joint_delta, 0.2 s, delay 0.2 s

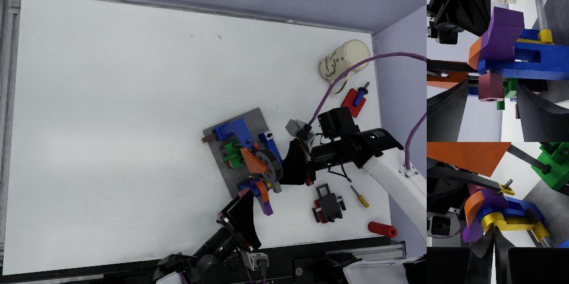R joints 12 111 79 -64 -70 -42, 271 -95 124, -24 91 -34, 62 -13 -77, 0. L joints -66 102 20 79 -15 81, 229 -24 116, 62 -78 -4, -14 -5 -99, 55. Camera 297 199 700, 12 -23 -97, -2 -97 23

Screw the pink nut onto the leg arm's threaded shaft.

R500503503494506495500 L529416511371553363501
